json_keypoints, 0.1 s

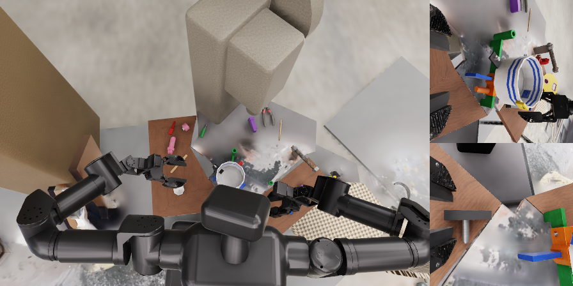R 187 -174 23, -9 52 -85, 98 -12 -18, 35. L 285 185 131, 8 -82 -57, -100 -9 0, 55. Camera 20 58 1302, 32 1 -95, 6 -100 1
{"right": {"points": [197.3, -236.3, 124.8, 159.7, -170.7, 27.6, 213.5, -177.5, 17.9]}, "left": {"points": [276.2, 282.9, 199.6, 248.0, 181.4, 131.0, 322.7, 188.5, 130.8]}}

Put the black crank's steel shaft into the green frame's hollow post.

{"right": {"points": [197.1, -234.2, 121.3, 159.9, -168.4, 24.2, 212.5, -175.0, 14.5]}, "left": {"points": [275.9, 283.1, 199.5, 247.8, 181.5, 131.0, 322.6, 188.7, 130.9]}}
